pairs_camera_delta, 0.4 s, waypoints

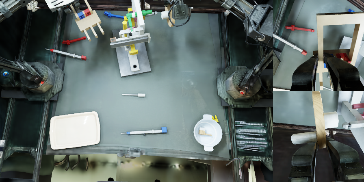R 129 -345 828, -2 9 100, -99 15 -3, 12. L -257 -328 871, 0 14 99, 88 -48 7, 9. Camera 972, -1 -27 -96

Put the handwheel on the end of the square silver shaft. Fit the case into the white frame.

R: position x=-9 y=-12 z=+5 rotation rx=+0.7 ry=-1.2 rz=+0.8 grip=-12 | L: position x=+19 y=+26 z=-39 rotation rx=+1.6 ry=+2.8 rz=+18.2 grip=-9
